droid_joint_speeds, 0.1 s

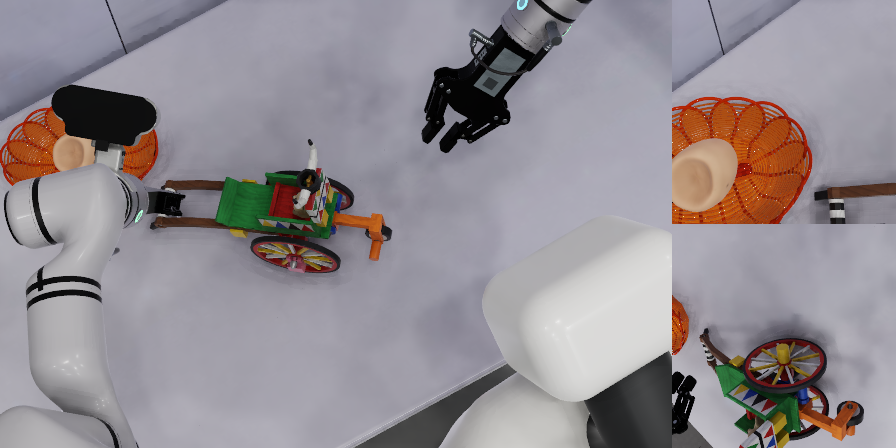R joints 42 85 -103 -59 -77 -87 -129, 340 -107 188, -10 70 -71, -67 -57 -47, 17. L joints -50 -91 113 54 113 64 -157, 480 171 88, 28 -26 -92, -69 -73 0, 20. Camera 14 224 1205, 28 -17 -94, -53 -85 0

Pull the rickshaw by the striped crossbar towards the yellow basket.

done
